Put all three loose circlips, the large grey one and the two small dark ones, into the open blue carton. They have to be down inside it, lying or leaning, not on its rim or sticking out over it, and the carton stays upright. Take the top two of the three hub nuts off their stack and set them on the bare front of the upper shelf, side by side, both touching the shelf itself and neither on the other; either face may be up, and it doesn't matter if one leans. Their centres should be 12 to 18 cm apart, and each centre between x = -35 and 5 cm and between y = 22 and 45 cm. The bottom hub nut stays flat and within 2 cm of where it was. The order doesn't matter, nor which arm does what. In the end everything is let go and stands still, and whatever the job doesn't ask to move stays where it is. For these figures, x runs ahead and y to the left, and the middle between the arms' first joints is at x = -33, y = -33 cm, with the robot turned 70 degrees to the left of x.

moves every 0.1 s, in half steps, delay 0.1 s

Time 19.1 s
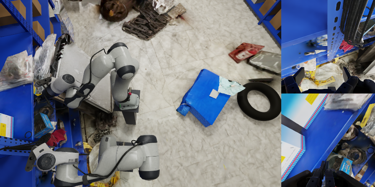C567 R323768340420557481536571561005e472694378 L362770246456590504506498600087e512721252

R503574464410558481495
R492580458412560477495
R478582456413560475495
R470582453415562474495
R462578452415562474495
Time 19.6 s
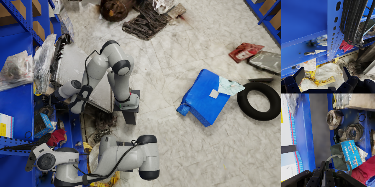C567 R327782337420557480559581496005e462693380 L362770246456590504506498600087e512721252

R453572449417564474495
R436568440417564476495
R425568435417564476495
R402570425428556480495
R383576415439546485495
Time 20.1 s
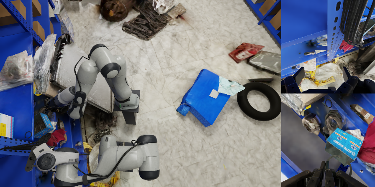C567 R321795331423561481556551434005e446694373 L362770246456590504506498600087e512721252

R375574415463528493495
R375574415480514497495
R380574422494500501495
R387570427501492504495
R397570431507486505495
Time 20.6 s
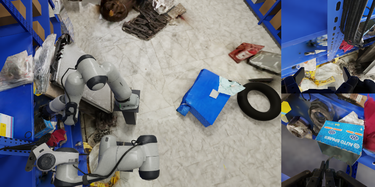C567 R304806321424562481550538422005e428701359 L362770246456590504506498600087e512721252

R407570432509484507495
R414568435505486505495
R418566440501488504495
R426560449499492504495
R434554456497494504495
